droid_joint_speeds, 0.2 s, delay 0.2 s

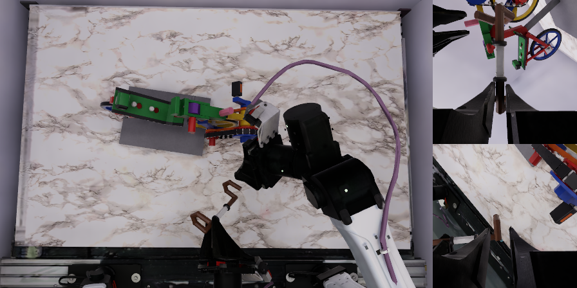R joints 24 98 98 -62 -35 2, 299 -63 233, 13 69 -71, 55 -65 -53, 25. L joints -88 101 80 -61 -69 47, 182 -4 230, 94 -2 -35, -26 62 -74, 10. Camera 301 0 853, 8 -1 -100, 0 -100 1

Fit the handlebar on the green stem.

[0.01, 0.02, 0.02, -0.02, -0.02, -0.01, 0.72, -0.08, -0.57, -0.30, -0.14, -0.03, 0.28, 1.00]
